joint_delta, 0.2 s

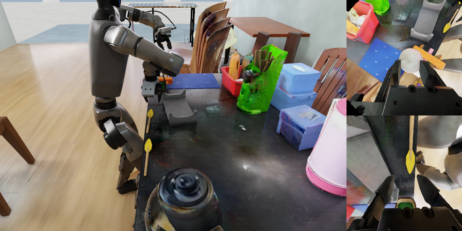R joints -67 -55 81 -39 -59 -60 63, 120 -89 69, 5 4 -100, -89 45 -3, 47. L joints -91 88 -90 1 -53 9 -57, 288 161 198, 16 -59 -79, -98 -15 -9, 34. Camera -124 -886 519, 33 78 -54, 92 -39 0

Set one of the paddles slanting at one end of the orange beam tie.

R519539534520492495514499 L509528489535485525480466
